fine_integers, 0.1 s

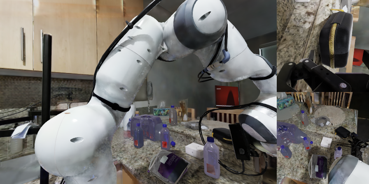R 688 -136 159, 72 61 -32, 25 21 95, 85. Camera -80 -289 404, 61 79 3, 79 -61 -3
68825,-13574,15863,9350,20154,14384,8456

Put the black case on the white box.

70194,-11537,14706,9960,19894,13994,8481
